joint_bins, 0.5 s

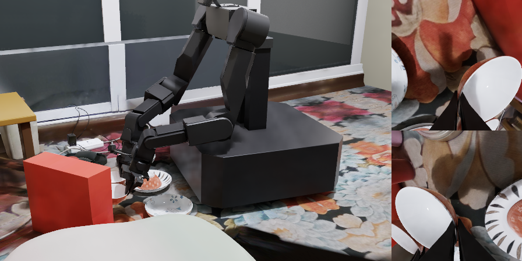R joints -31 -3 47 -51 -113 -52 -2, 568 25 101, 32 23 -92, -73 -56 -39, 4. L joints 19 -3 -10 64 103 58 8, 574 177 100, 40 -2 -92, 91 -6 40, 3. Torso joints 328. Base. Camera 778 1689 895, -28 -90 -34, -95 30 0

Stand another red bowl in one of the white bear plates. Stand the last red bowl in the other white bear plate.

129 128 126 126 128 128 128 0 126 128 130 130 129 128 128 0 128 128 128 128
